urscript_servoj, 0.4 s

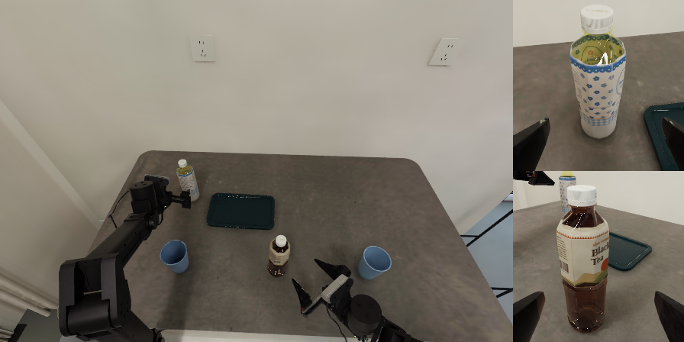R joints 55 44 6 28 16 2, 211 -94 144, 76 61 -21, 63 -78 0, 87. L joints 12 93 56 9 18 10, 474 344 162, 87 -14 -47, -16 -99 0, 88. Camera -57 40 840, 68 2 -73, 4 -100 0
servoj([0.9579, 0.7605, 0.0998, 0.4871, 0.2726, 0.0281]) # right
rq_move(4) # right
servoj([0.2059, 1.6170, 0.9854, 0.1506, 0.3225, 0.1685]) # left
rq_move(2) # left

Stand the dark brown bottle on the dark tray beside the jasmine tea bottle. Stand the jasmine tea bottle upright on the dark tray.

servoj([0.9797, 0.8865, 0.0982, 0.6523, 0.2774, 0.0209]) # right
rq_move(1) # right
servoj([0.2035, 1.6774, 1.0460, 0.1594, 0.3122, 0.1554]) # left
rq_move(0) # left
